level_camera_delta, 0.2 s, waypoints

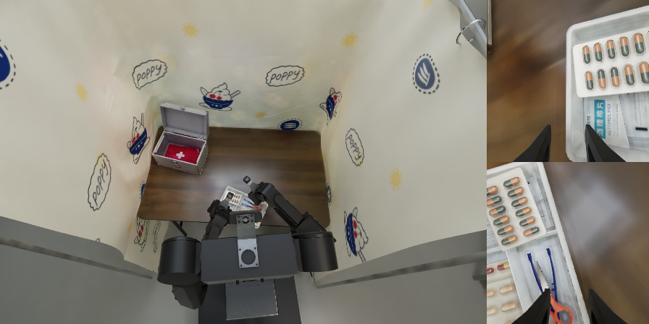R 48 1210 468, -30 92 27, 66 0 75, 31. L -122 1232 428, -9 76 64, 83 41 -37, 29. Camera 1296, 0 88 48, 100 0 0

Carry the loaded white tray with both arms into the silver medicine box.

R501499494492511510500 L500500500500500500501
